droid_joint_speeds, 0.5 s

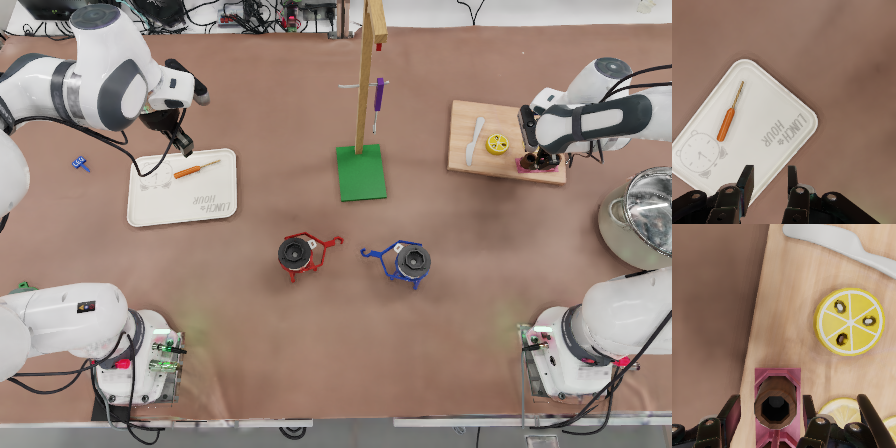R joints -6 8 7 -143 -2 152 -90, 471 -512 68, 0 1 -100, 100 5 0, 52. L joints 9 -24 -29 -141 -12 120 33, 393 379 265, 0 0 -100, -70 -71 0, 28. Camera -92 24 1045, 36 1 -93, 0 -100 -1

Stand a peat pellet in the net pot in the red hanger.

[-0.01, 0.00, 0.01, 0.00, 0.00, 0.00, 0.00, 0.38, 0.00, 0.00, 0.00, 0.00, 0.00, 0.00, 0.00, 0.67]
